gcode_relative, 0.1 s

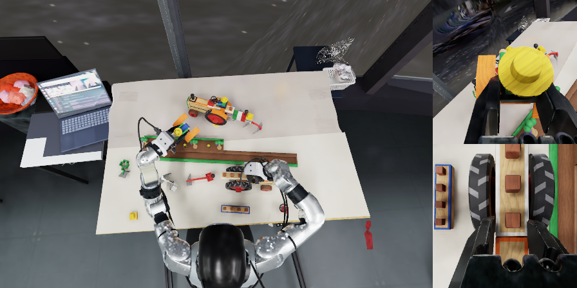R 289 -121 120, 4 53 -85, 100 -8 0, 31. L 429 134 298, 71 -68 -19, -70 -63 -34, 30. Camera 77 4 1031, 37 1 -93, -3 -100 -2

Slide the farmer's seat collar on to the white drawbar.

T1 G91 G1 X0.0 Y0.0 Z0.0 A0.0 B0.0 C0.0 S17.2
T2 G91 G1 X-8.1 Y-9.7 Z-5.6 A1.2 B0.8 C-3.8 S15.6
